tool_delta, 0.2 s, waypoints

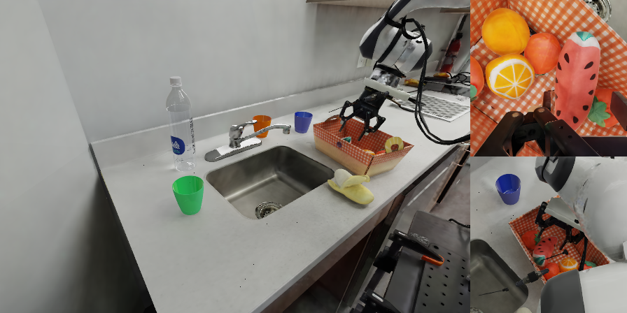R 404 346 740, -43 87 -23, -84 -29 46, 64. Camera 431, 0 51 86, 100 0 0

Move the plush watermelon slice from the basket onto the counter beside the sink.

R495499538500498500500
